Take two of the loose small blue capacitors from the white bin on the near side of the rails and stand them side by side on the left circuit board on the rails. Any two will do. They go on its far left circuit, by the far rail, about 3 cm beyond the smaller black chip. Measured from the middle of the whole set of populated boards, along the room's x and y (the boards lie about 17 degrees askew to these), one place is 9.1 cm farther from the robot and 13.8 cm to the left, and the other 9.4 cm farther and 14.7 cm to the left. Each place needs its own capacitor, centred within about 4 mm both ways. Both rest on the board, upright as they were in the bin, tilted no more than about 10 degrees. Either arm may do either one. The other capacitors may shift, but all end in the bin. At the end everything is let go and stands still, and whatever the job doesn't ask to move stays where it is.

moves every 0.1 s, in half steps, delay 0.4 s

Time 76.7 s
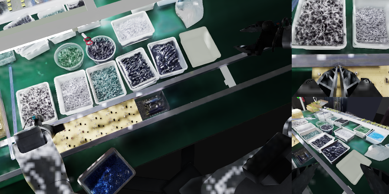C568 R587689387427557538545499589079e678655299 L403743312483590541593501538005e463656233

L499490497
L499484497
L499478497
L501460491
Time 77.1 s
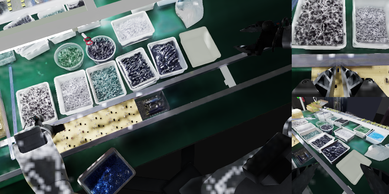C568 R587689387427557538545499589079e678655299 L403743312483590541593500537009e463656233

L503444485
L505448482
L505458482
L503478488
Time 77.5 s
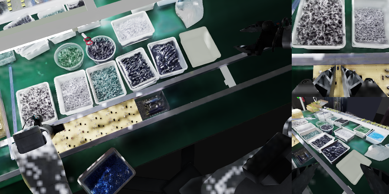C568 R587689387427557538545499589079e678655299 L403740311483590540593500537009e462654230

L499488497
hold
hold
hold
